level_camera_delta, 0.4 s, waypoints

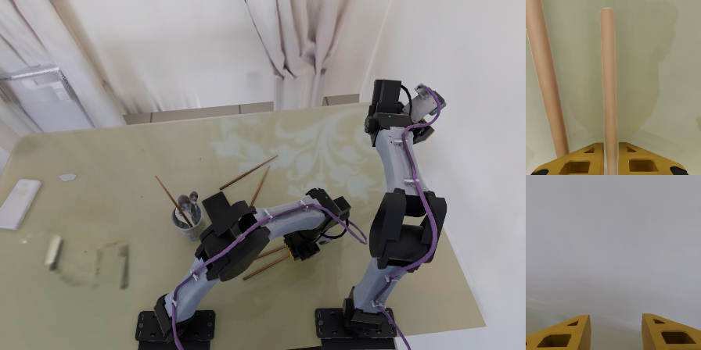R 402 663 539, 85 42 32, 37 -5 -93, 24. L 64 902 279, -23 97 -12, 47 0 -88, 4. Camera 915, -2 86 51, 100 2 0

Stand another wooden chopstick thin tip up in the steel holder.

R481527486492498516501 L488464505507492502496
